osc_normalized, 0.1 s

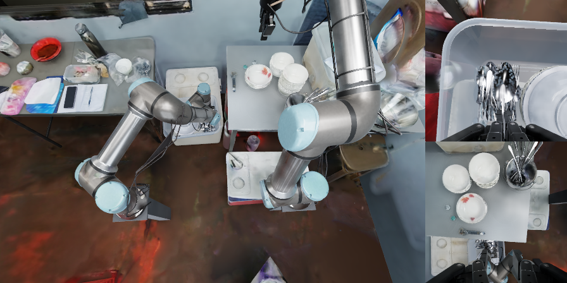R 550 -222 467, -1 0 -100, -100 -1 1, 40. L 616 22 -258, 1 0 -100, -12 99 0, 5. Camera -142 7 1076, 38 -1 -92, -6 -100 -1

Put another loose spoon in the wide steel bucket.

[0.000, 0.000, 0.000, 0.000, 0.000, 0.000, 0.09, -0.005, -0.008, 0.119, -0.019, -0.025, -0.054, 1.00]
